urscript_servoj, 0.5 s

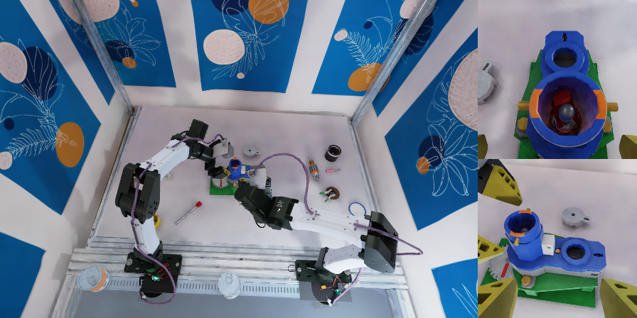R joints 66 79 56 -21 48 36, 257 -34 208, 87 15 -46, 16 -99 -1, 55. L joints -18 105 80 -38 45 57, 364 61 148, 6 -77 -64, -100 -6 -2, 88. Camera -165 18 991, 55 0 -84, 4 -100 3
servoj([1.1571, 1.3826, 0.9846, -0.3602, 0.8452, 0.6263]) # right
rq_move(104) # right
servoj([-0.3226, 1.8347, 1.3960, -0.6596, 0.7930, 0.9952]) # left
rq_move(14) # left

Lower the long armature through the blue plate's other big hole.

servoj([0.7944, 1.2968, 0.9949, -0.5813, 0.4040, 0.4305]) # right
rq_move(96) # right
servoj([-0.3142, 1.8334, 1.3901, -0.7112, 0.8029, 1.0272]) # left
rq_move(12) # left
